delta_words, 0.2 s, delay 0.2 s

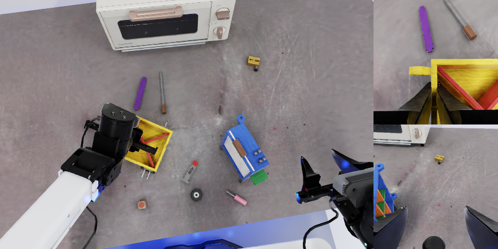R 275 573 136, -20 48 85, 97 0 23, 64. L -151 673 240, 2 78 63, 91 25 -34, 6. Camera 764, 0 94 34, 100 0 0

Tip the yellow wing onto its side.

R right 0 close 1 L right 22 up 51 away 41 tipaway 19 cw 6 tipleft 11 close 6
